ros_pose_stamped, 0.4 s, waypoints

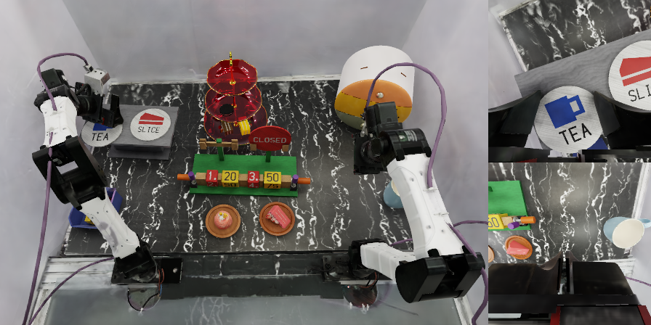R 220 -294 202, 45 -5 -89, -10 -99 0, 5. L 464 457 156, 65 -28 -71, -39 -92 1, 92. Camera -189 3 940, 51 1 -86, -1 -100 -2
right_pose: {position: {x: 0.2201, y: -0.2937, z: 0.2017}, orientation: {x: 0.971, y: -0.050, z: 0.232, w: 0.013}}
right_gripper: {position: 0.0052}
left_pose: {position: {x: 0.4641, y: 0.4566, z: 0.1560}, orientation: {x: 0.906, y: -0.181, z: 0.373, w: 0.082}}
left_gripper: {position: 0.0917}

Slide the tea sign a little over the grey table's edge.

right_pose: {position: {x: 0.2194, y: -0.2934, z: 0.2015}, orientation: {x: 0.972, y: -0.052, z: 0.231, w: 0.014}}
right_gripper: {position: 0.0041}
left_pose: {position: {x: 0.4480, y: 0.4588, z: 0.1548}, orientation: {x: 0.919, y: -0.162, z: 0.350, w: 0.080}}
left_gripper: {position: 0.0919}
